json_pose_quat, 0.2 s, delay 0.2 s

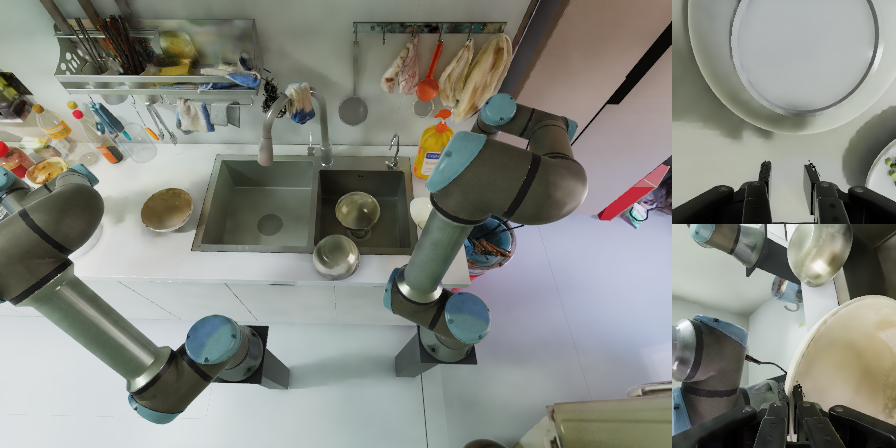R 324 -336 378, -67 50 -55, 57 -13 -81, 5. L 506 977 246, 24 31 -92, -79 61 0, 29. Camera -187 15 1229, 50 -3 -87, -8 -100 -2
{"right": {"position": [0.324, -0.336, 0.378], "rotation": [0.447, -0.735, -0.484, 0.163], "gripper": 0.005}, "left": {"position": [0.506, 0.977, 0.246], "rotation": [0.182, -0.430, 0.880, 0.090], "gripper": 0.029}}

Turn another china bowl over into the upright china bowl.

{"right": {"position": [0.379, -0.166, 0.386], "rotation": [0.323, -0.707, -0.616, 0.126], "gripper": 0.000}}
